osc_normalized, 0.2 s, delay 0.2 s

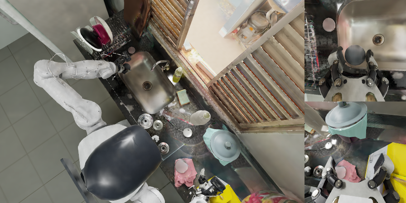R 335 -401 216, 80 15 -58, 17 -99 -2, 120. L 331 508 72, 61 7 -79, 0 -100 -9, 65. Camera 201 4 1222, 11 15 -98, 81 -59 0

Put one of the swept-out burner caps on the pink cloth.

[-0.033, -0.094, 0.142, 0.001, 0.003, -0.035, -1.00, -0.026, -0.365, 0.024, 0.009, 0.003, -0.216, 0.59]
